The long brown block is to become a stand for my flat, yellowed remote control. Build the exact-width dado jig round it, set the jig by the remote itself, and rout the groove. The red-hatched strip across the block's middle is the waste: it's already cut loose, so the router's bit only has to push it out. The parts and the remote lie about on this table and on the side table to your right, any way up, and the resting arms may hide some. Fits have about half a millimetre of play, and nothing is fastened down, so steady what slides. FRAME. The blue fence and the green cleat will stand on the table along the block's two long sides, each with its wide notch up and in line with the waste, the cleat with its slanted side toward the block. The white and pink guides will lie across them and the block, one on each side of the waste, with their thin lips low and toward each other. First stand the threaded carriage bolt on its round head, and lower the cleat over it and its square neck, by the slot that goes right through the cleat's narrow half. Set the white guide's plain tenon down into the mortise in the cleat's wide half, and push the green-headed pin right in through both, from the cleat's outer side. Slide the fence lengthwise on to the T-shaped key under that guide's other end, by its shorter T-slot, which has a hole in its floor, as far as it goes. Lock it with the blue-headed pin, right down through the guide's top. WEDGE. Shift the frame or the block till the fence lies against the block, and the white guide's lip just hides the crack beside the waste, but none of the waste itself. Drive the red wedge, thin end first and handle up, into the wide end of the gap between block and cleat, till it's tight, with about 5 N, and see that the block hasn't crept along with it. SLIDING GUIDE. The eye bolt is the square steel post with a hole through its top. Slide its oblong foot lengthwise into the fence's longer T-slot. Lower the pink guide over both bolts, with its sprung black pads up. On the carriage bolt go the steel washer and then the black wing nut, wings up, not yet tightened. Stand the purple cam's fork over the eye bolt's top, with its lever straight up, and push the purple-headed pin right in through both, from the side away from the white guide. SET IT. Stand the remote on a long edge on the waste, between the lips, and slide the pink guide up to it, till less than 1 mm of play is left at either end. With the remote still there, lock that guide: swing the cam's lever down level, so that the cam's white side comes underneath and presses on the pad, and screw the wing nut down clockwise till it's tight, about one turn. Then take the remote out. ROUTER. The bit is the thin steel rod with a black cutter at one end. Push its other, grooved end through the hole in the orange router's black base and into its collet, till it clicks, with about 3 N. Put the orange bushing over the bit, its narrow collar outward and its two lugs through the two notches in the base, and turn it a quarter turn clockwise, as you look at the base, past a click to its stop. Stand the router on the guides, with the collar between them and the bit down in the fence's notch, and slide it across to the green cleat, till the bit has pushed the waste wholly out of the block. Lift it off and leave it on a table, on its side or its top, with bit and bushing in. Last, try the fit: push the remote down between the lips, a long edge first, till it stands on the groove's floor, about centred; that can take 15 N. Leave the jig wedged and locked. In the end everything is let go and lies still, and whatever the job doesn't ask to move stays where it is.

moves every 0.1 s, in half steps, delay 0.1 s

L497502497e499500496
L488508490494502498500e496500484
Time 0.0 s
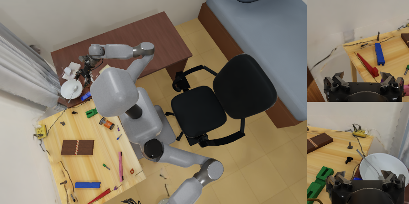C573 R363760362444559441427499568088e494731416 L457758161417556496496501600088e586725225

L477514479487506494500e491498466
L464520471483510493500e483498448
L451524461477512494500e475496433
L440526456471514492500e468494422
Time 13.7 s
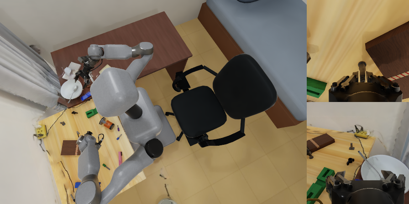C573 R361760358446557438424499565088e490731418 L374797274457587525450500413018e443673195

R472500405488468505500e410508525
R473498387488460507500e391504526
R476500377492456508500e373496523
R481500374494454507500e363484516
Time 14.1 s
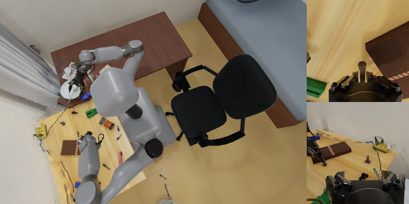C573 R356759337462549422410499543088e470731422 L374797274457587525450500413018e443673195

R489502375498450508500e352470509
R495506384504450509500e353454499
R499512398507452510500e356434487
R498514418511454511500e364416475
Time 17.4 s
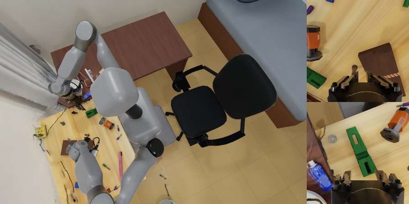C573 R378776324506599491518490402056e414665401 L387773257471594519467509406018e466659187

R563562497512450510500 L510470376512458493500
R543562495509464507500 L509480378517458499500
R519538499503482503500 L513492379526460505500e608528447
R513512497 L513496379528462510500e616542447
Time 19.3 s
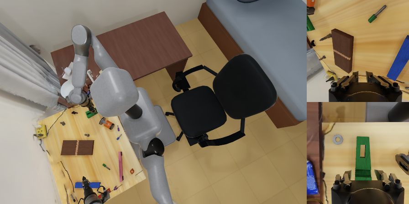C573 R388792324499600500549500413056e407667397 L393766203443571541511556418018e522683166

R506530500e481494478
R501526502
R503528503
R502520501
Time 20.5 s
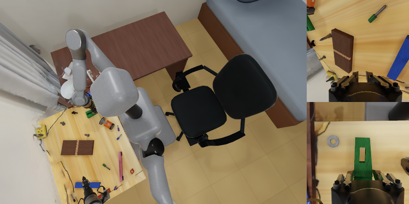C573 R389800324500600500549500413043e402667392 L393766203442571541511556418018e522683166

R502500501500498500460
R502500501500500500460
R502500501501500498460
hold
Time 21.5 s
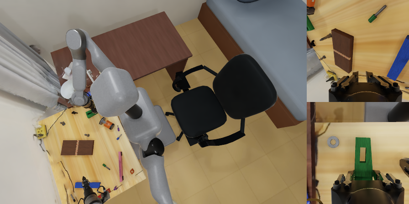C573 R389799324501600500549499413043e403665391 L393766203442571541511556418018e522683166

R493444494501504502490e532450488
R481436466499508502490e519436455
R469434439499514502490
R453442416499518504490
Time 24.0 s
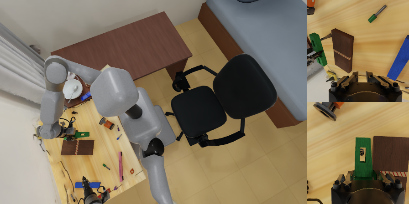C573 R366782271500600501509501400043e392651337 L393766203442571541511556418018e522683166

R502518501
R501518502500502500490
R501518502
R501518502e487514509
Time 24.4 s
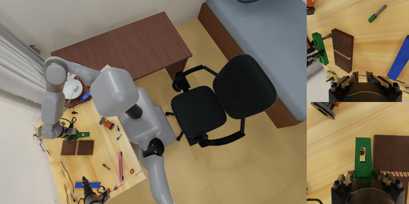C573 R365785272500600500508500400043e391652337 L393766203442571541511556418018e522683166

R501512502e491512510
R504504501
hold
hold
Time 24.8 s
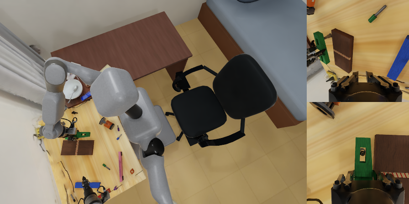C573 R365787272500600501508501400043e390654337 L393766203442571541511556418018e522683166

hold
R500500500499500502490
hold
hold
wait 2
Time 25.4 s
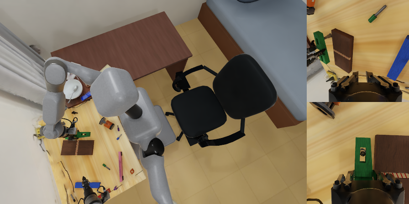C573 R365787272499600500508500400043e390654337 L393766203442571541511556418018e522683166

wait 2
R500502500
R500504500
R502506501
R502508501
R501510502
R501510502
R502506501e492510506
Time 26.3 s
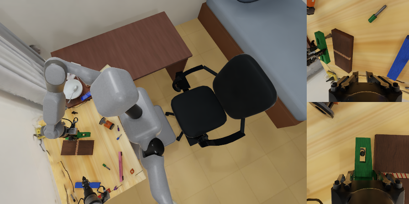C573 R365788272499600500508500400043e389655337 L393766203442571541511556418018e522683166

Re494508507
hold
hold
hold
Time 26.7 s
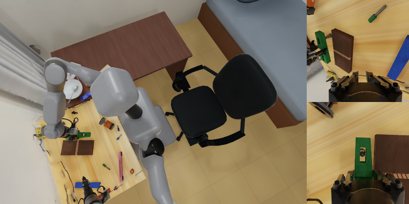C573 R366788272499600500508500400043e388656338 L393766203442571541511556418018e522683166

R500512500
R500522500
R500528500
R500530500
R500530500
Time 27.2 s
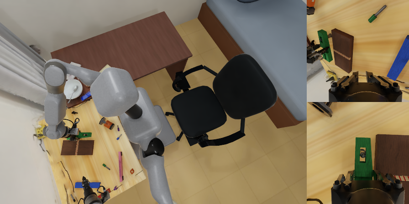C573 R366793272499600500508500400043e387658336 L393766203442571541511556418018e522683166

R499528502
R498528501
R500530500
R500520500e489518503
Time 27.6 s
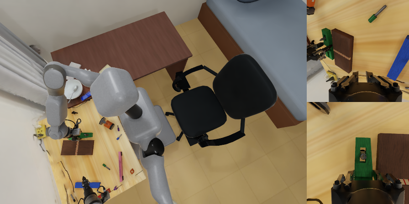C573 R366798272499600500508500400043e385661335 L393766203442571541511556418018e522683166

R500508500e492514508
R498502499
hold
R498502499
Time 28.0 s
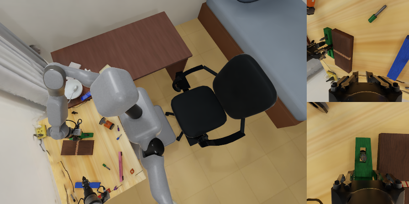C573 R366800272499600500508500400043e383663335 L393766203442571541511556418018e522683166

R498504499
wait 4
R498502499500500500514
R498502499500500500505
hold
hold
hold
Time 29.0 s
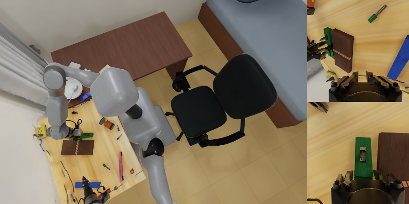C573 R365801272499600500508500400048e383663335 L393766203442571541511556418018e522683166

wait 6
R500486500
R500474500
R500456500
R503448503
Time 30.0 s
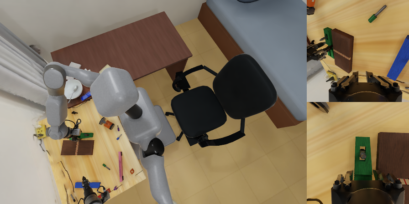C573 R365797272499600501508501400048e385661337 L393766203442571541511556418018e522683166

R502442532498512499500
R501440563500522500500
R500448596500526500500
R504458611500526500500
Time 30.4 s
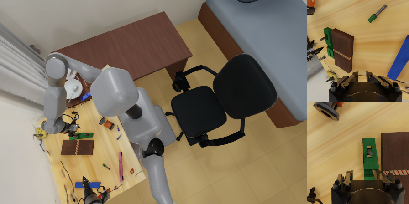C573 R365786281499600500498500400048e390655348 L393766203442571541511556418018e522683166

R505468624500528500500
R508472621500526500500
R507476622501526498500
R505478622501526498500
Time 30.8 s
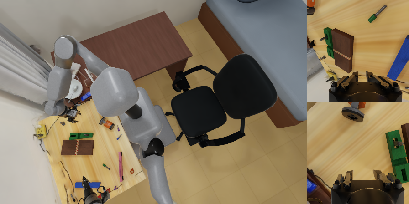C573 R365779305499600500478500402048e400653372 L393766203442571541511556418018e522683166

R504482621500526500500
R504482619500524500500
R504484619500524500500
R504484619498526499500
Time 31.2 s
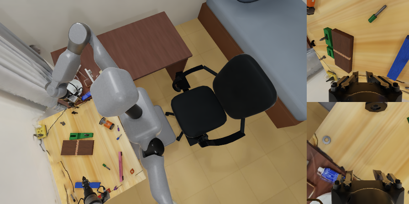C573 R365775331500600501460501408048e414657393 L393766203442571541511556418018e522683166

R504486619498526499500
R502486621498526499500
R499488622500526500500
R499488624500526500500
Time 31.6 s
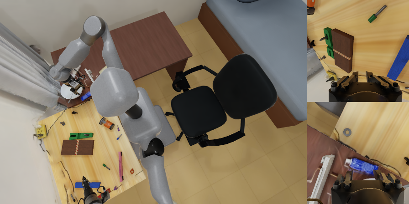C573 R366773360501600500442501418048e432659406 L393766203442571541511556418018e522683166

R499492624500528500500
R499496624499530502500
R499506624499530502500
R499512624500530500500
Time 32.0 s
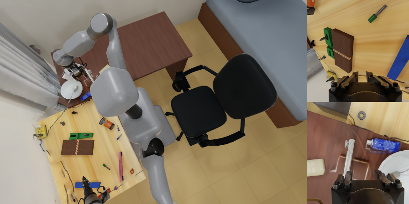C573 R366772382500600500429500430048e441656407 L393766203442571541511556418018e522683166

R500526591501526498500
R498534558500520500500e496520513
R500526521500510500500e498518514
R499508504
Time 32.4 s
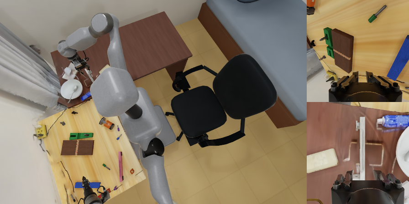C573 R366777399501600500419501442048e443656408 L393766203442571541511556418018e522683166

hold
hold
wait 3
R500510500498500499479
R501522498498500499479
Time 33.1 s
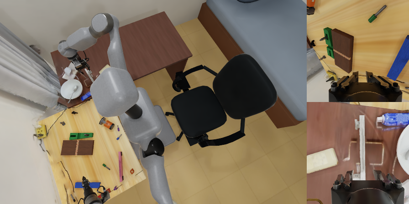C573 R366778399501600500418501443041e443658409 L393766203442571541511556418018e522683166

R502528499500500500486
R501526498
R503532497
R502538499
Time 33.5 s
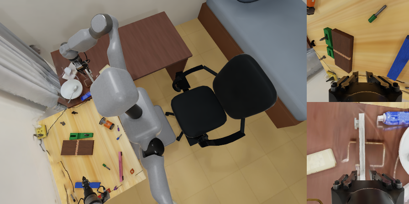C573 R366784398500600500418500442028e441660410 L393766203442571541511556418018e522683166

R504542499
R502542501
R502542501
R502542501
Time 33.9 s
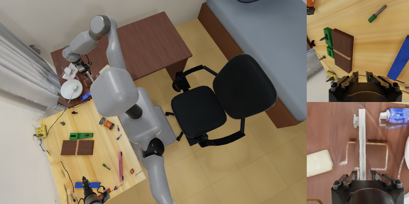C573 R366791398500600500418500442028e438663412 L393766203442571541511556418018e522683166

R501528502
R501516502
R499506504
R502504501
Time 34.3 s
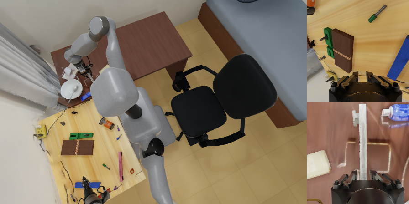C573 R366796398501600500418500442028e436666412 L393766203442571541511556418018e522683166

hold
hold
R499502502500500500473
R499502502500500500473
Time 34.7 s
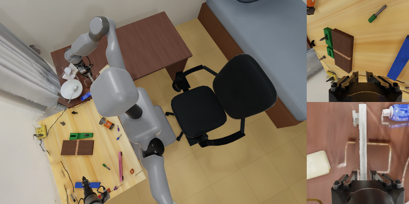C573 R366796398501600500418500442022e436666413 L393766203442571541511556418018e522683166

R501502502500500500484
R502500501500500500488
R502500501500500500488
R501502502500500500488
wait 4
R500488500 L494488529501512504540
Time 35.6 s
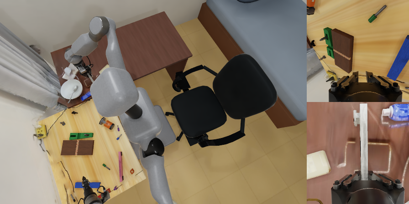C573 R366796398500600500418500442013e436665412 L393766203442571541511556418018e521682166

R500476500 L486476558501524511540
R501454488498496501490 L483464576503538518540
R505440476495494505490 L486460581504548522524e441464504
R512434443492490506490 L477470581504548522513e419458507
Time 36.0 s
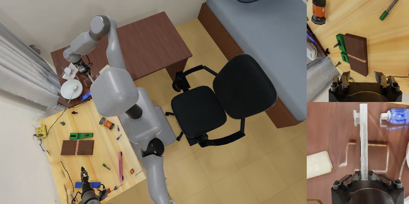C573 R366790397500600499419499442013e439663411 L391760217446564555487558420063e515680166

R518434412490488506490 L475486582502548521505
R524440390490486506490 L474510565503532513500
R525446387492484506490 L472524548500516506500
R524454382495484505490e517476484 L485518525499506502500
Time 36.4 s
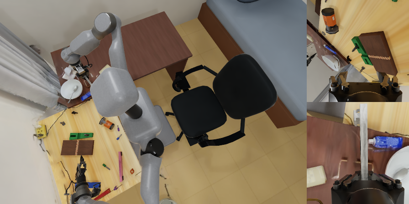C573 R370776376495600492425491435013e447656408 L385759233457556571457556429071e499675167

R523456382495486505490e506480485 L496506507
R523462382495484505490
R523466382495484505490
R521470379494484507490
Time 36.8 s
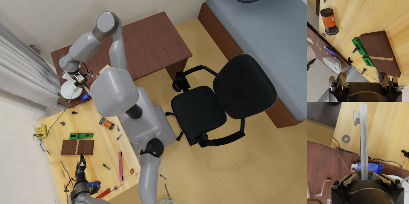C573 R374768355493599488431486429013e448654407 L385759234458556571456556430071e496675167

R517474378494484507490
R515478378494482507490
R513480377494482507490
R512486375493482509490e433492471
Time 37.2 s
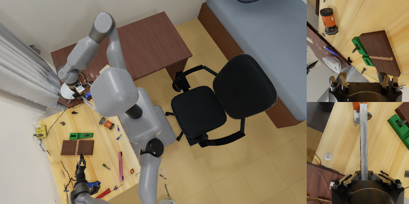C573 R376763330489598482440479423013e440654405 L385759234457556571456556430071e496675167

R508490374491482510490e430484460
R505496377491482510490
R499500375490482512490
R498508375487482515490
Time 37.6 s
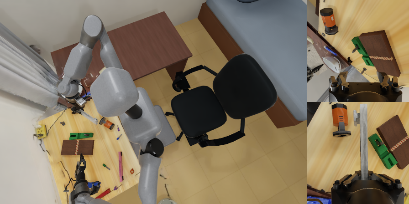C573 R377761304484595474451469418013e425652397 L385759234457556571456556430071e496675167

R495512376485482517490
R492518379482482520490
R488520380477482523490
R490522381475484524490
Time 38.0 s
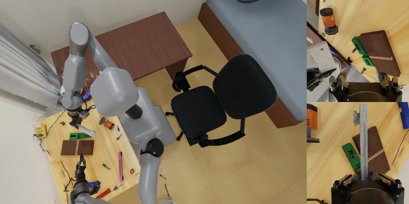C573 R373763274472586457470450419013e409650381 L384759234457556571456556430071e496675167

R488524380470486527490
R492520379467486530490
R498518381467490530490
R505510402473492522490
